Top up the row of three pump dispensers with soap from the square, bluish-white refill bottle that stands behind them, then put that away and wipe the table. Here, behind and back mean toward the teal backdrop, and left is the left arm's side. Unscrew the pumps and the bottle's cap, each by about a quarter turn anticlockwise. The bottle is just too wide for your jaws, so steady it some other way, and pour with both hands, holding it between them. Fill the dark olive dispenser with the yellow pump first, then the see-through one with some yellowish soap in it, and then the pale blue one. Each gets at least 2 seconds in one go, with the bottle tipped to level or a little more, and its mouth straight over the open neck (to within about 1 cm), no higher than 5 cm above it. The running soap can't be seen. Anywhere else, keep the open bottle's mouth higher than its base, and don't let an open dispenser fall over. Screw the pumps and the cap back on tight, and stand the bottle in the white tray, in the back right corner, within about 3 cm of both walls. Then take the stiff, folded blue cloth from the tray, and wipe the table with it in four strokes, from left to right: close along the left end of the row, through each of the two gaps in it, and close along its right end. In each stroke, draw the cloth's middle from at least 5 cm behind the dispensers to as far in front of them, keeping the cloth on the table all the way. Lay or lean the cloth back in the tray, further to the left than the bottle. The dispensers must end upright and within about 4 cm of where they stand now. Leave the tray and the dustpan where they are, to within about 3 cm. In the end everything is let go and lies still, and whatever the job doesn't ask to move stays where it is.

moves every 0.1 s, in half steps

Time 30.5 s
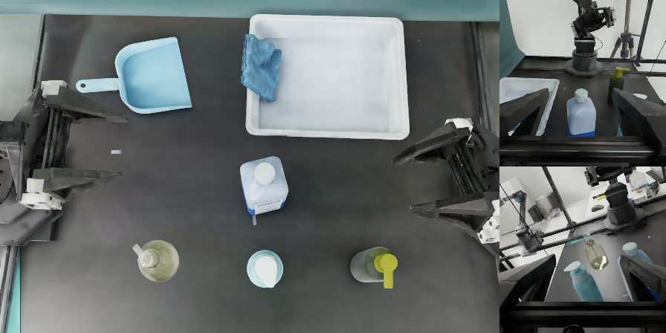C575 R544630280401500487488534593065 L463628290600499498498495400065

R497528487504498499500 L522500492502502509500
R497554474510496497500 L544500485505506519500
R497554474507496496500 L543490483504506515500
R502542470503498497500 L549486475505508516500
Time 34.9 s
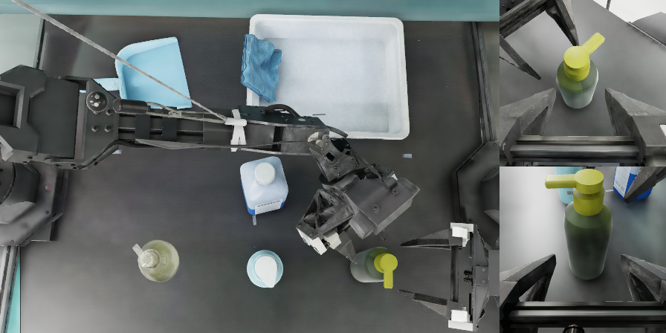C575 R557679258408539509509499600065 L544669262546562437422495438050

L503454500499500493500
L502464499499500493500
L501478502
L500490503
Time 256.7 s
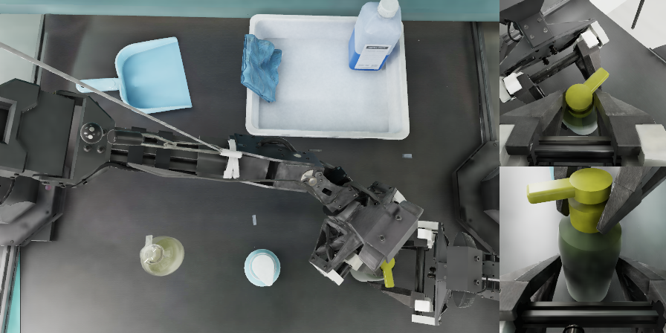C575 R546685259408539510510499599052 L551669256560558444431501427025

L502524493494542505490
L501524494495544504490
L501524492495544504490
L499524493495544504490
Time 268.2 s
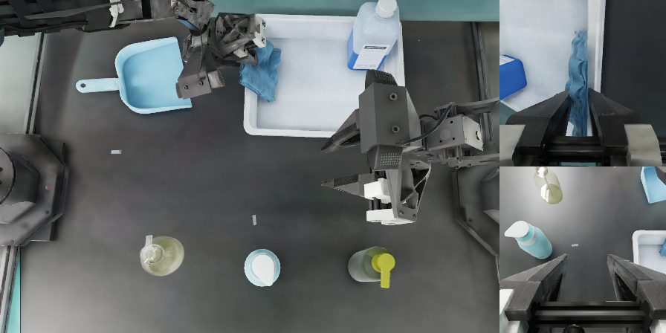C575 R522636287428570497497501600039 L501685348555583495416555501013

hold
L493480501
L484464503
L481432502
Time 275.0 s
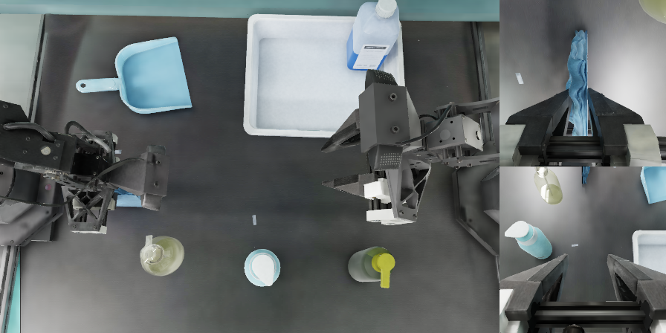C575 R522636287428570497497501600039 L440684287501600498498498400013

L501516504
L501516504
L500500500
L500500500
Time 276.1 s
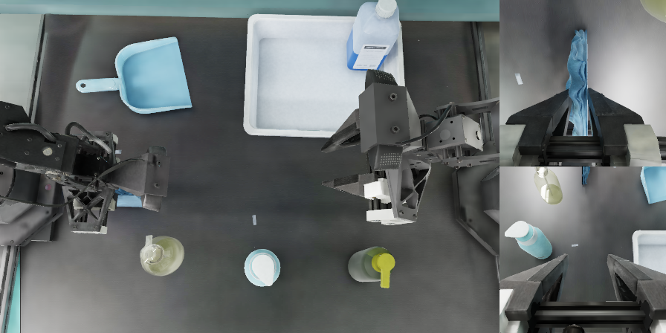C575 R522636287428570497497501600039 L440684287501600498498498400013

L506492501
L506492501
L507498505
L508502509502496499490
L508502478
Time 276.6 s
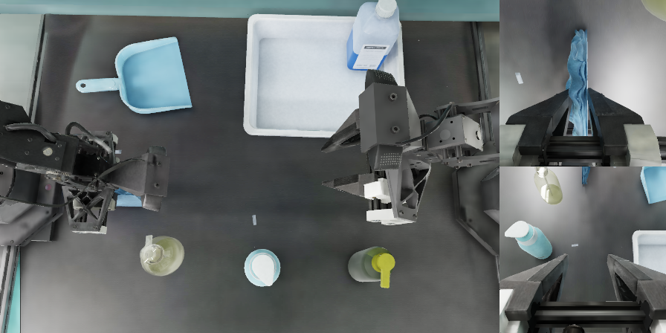C575 R522636287428570497497501600039 L440684287500600499499499400013

L507502448499500496490
L505502449
L501502445497504500490
L499502442498498504490
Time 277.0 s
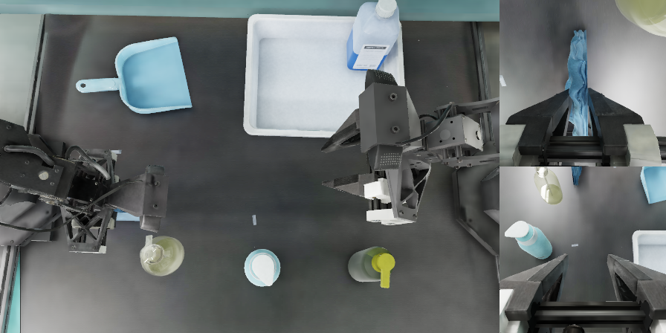C575 R522636287428570497497501600039 L441684279502600499498499400013

L497502430
L496502426
L499502426
L500502428
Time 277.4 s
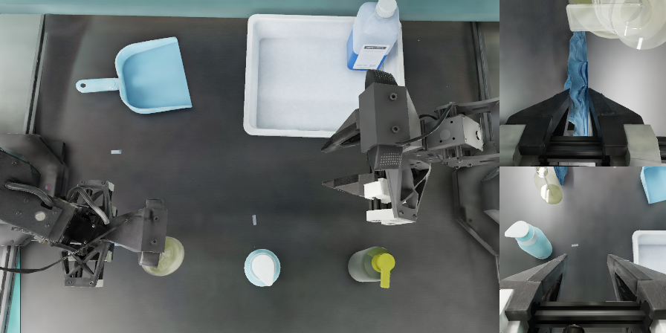C575 R522636287428570497497501600039 L440684267501600499499499400013

L499502426500502500490
L497504427
L498504424
L496504426
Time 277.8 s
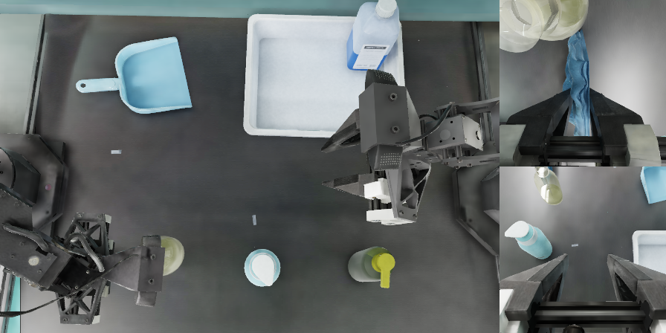C575 R522636287428570497497501600039 L440684255501600500498500400012

L496504426
L496506426
L495504424
L493506425
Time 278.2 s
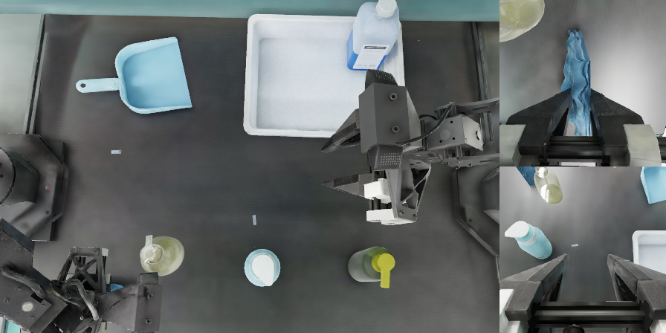C575 R522636287428570497497501600039 L440684243502600500498500400013

L493506425
L493508425
L495506453
L496506480500498500490
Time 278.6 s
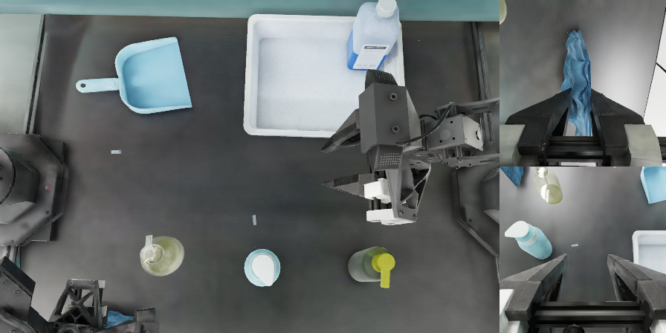C575 R522636287428570497497501600039 L440684233502600500498500400013

L501478494
L502450493
L506448523
L509454552496498495490
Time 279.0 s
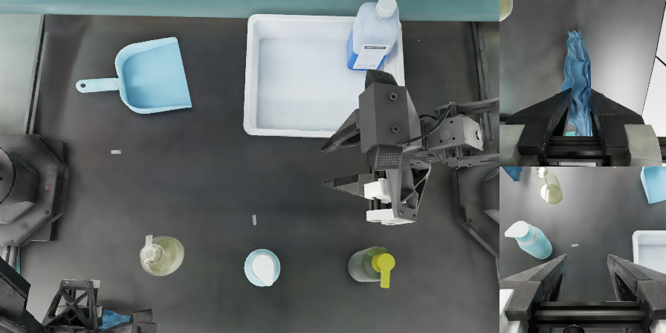C575 R522636287428570497497501600039 L439680235500600502498502400013

L511466564495496494490
L509480578497496497490
L506488583
L504492587
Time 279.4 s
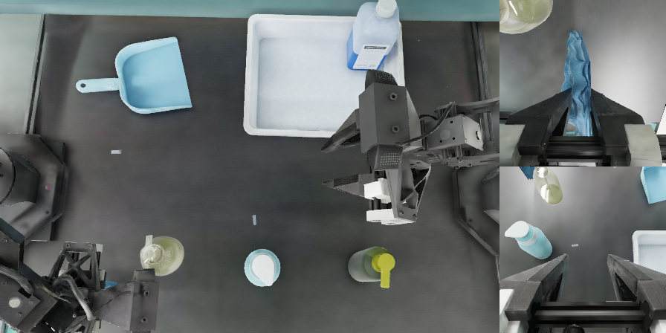C575 R522636287428570497497501600039 L440677247501600501498501400013

L505492589
L505494589
L504494587
L501496587
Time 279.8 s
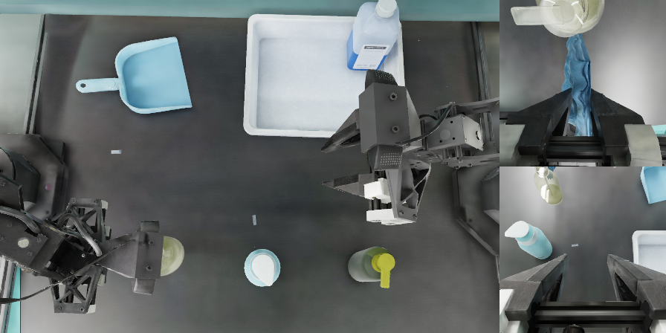C575 R522636287428570497497501600039 L441677262501600500498500400013

L500496588
L500496588
L504496587
L508496586
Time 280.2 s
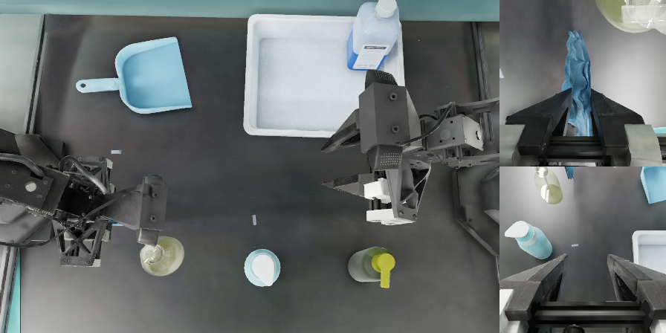C575 R522636287428570497497501600039 L442676277501600500498500400013

L508498586
L532498562
L557498538
L575498522
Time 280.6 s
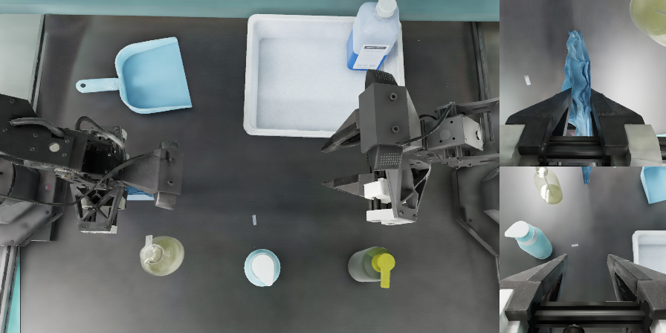C575 R522636287428570497497501600039 L447677287500600499499499400013

L584494511
L589492505
L589494502
L591494501
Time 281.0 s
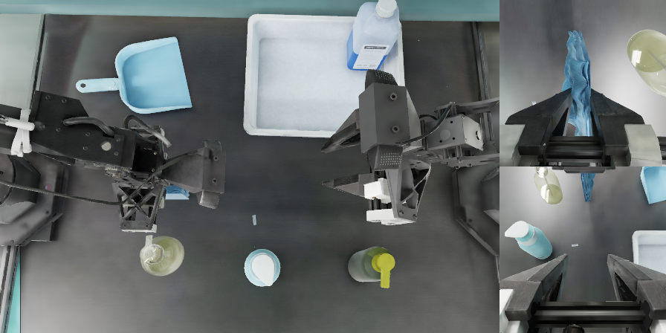C575 R522636287428570497497501600039 L462677287500600499499499400013

L591494501
L585492503
L561492505
L551496505
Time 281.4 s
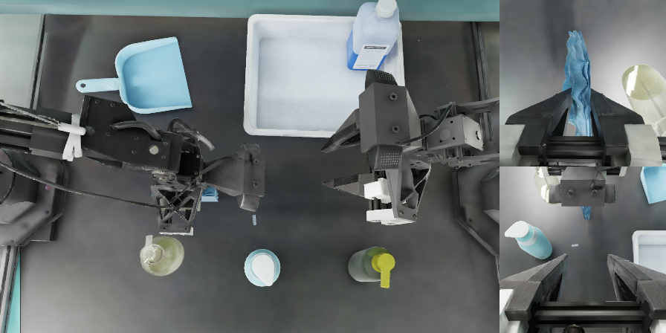C575 R522636287428570497497501600039 L473678286500600499499499400013

L546500506
L543502506
L539500507
L532498507
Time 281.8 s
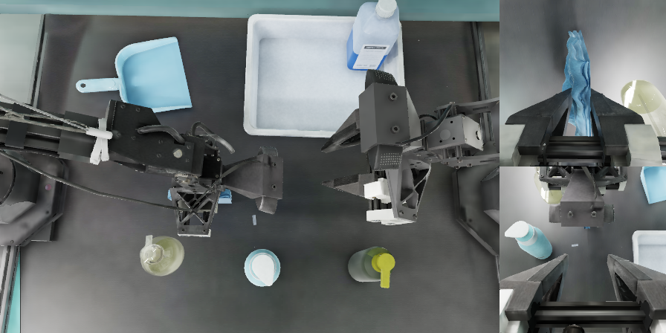C575 R522636287428570497497501600039 L479680286499600499498499400013

L529496507
L526496507
L526494507
L526492507499498493490
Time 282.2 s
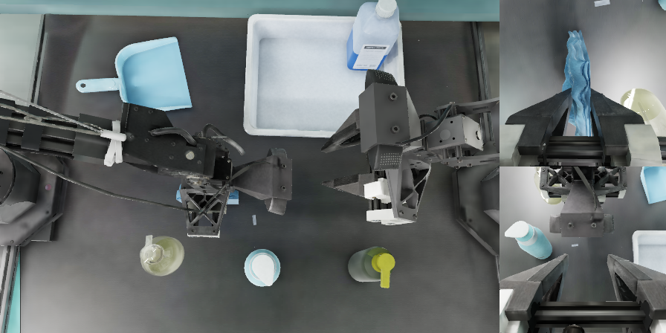C575 R522636287428570497497501600039 L482682286499600499499499400013

L526492507499498493490
L520490509
L515490509
L512488508
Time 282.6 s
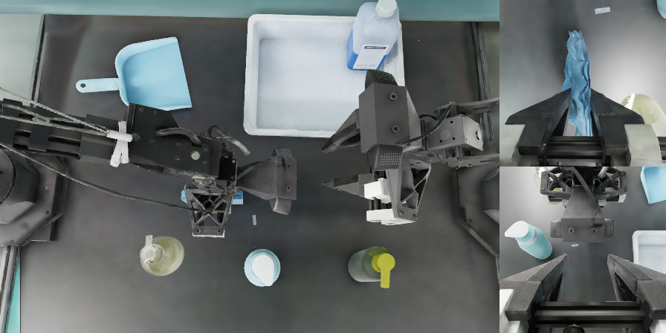C575 R522636287428570497497501600039 L484682286500600499499499400013

L511486507
L509486508
L509486508
L508488506
L505490503
L504492502
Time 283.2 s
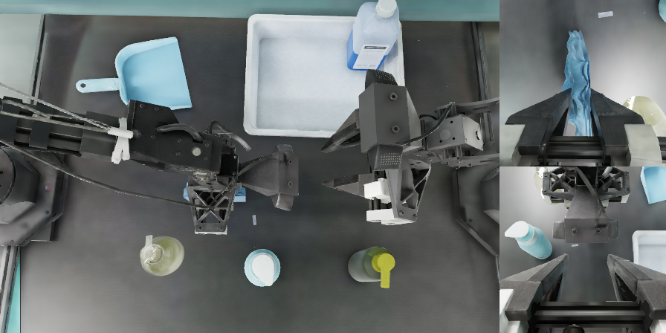C575 R522636287428570497497501600039 L485682287501600499499499400013

L503492500
L502492499
L500494500
L500496500
hold
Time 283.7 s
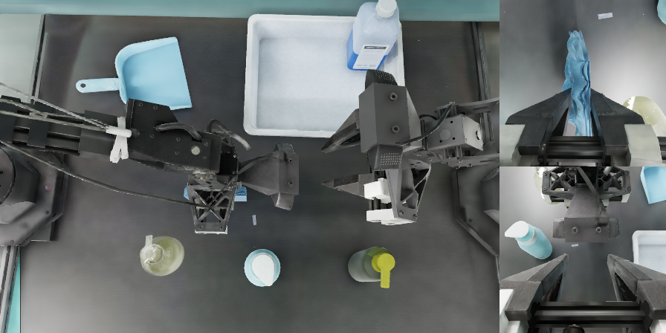C575 R522636287428570497497501600039 L485681287502600499499499400013

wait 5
L499506498500500503490
L496512495
L496512495
L497518497501502504490
L496524495
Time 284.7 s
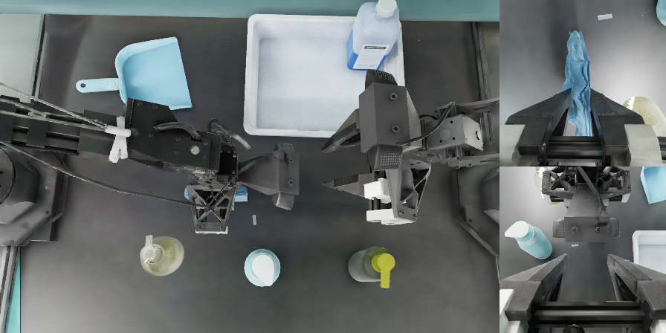C575 R522636287428570497497501600039 L485681287503600499499499400013

L495524497
L493530498499500506490
L492536496501500507490
L489536496501500507490
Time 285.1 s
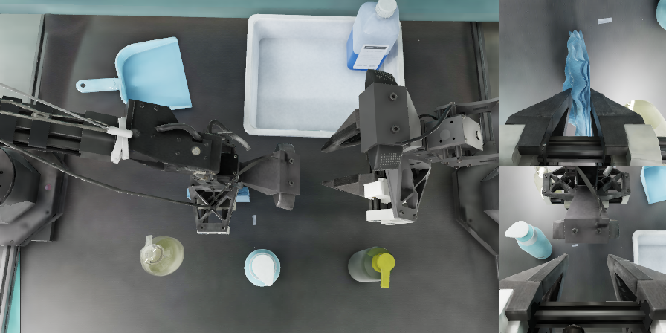C575 R522636287428570497497501600039 L486682287504600499499499400013

L489538496499500508490
L490538498501500507490
L489536499502500509490
L487536497501500507490
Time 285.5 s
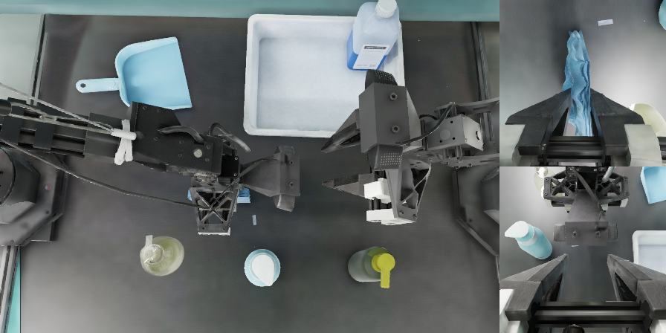C575 R522636287428570497497501600039 L486684287504600499499499400013

L486538499499500508490
L487536497499500508490
L500500500500500500490
L500500500
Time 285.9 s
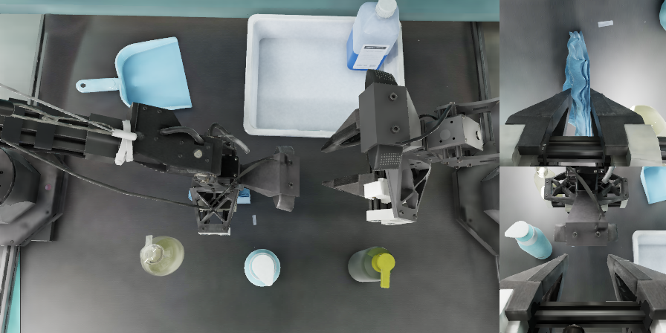C575 R522636287428570497497501600039 L486684287504600499499499400013

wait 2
L489512496501500507490
L480518491501502514490
L481518461500502513490
L488516432498504507490
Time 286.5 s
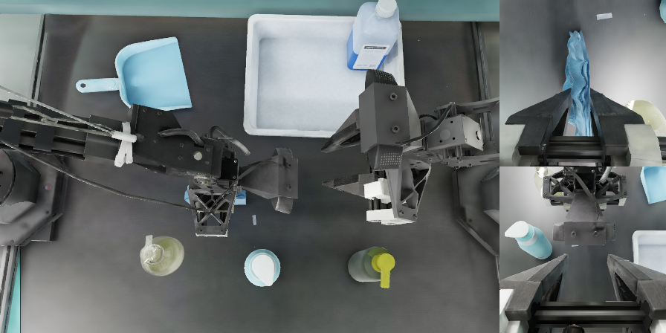C575 R522636287428570497497501600039 L485684284501600499499499400013

L492516434498504504490
L494518435499504506490
L492520439501500507490
L493520431501500507490
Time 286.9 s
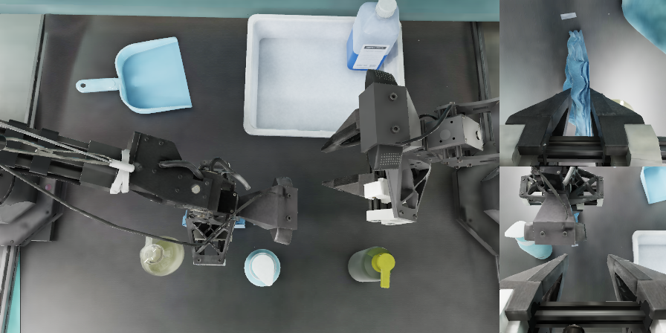C575 R522636287428570497497501600039 L484684274501600498498498400013

L489520421501502507490
L491518420502502506490
L489520421502502506490
L491520422502502506490
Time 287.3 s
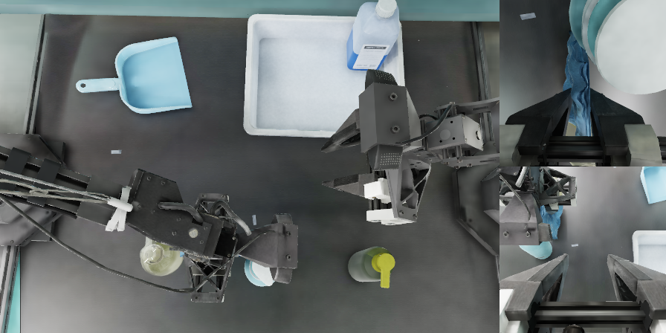C575 R522636287428570497497501600039 L484684262501600499498499400013

L491518422502502506490
L488520422502502506490
L488520422502502506490
L488520422
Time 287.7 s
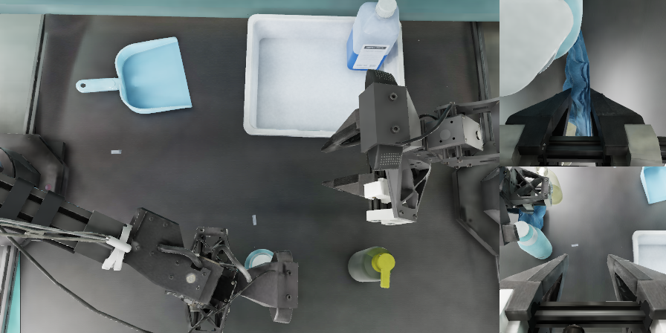C575 R522636287428570497497501600039 L484684250500600499498499400013

L488520422
L488522422
L488522422
L488520422
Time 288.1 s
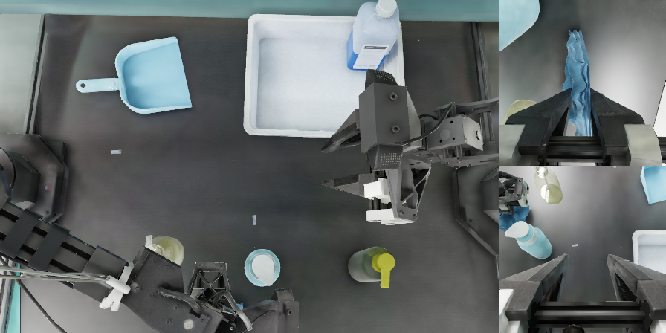C575 R522636287428570497497501600039 L484684238501600499498499400013

L484522420
L487520449
L491516479501500504490
L497490497501498502490
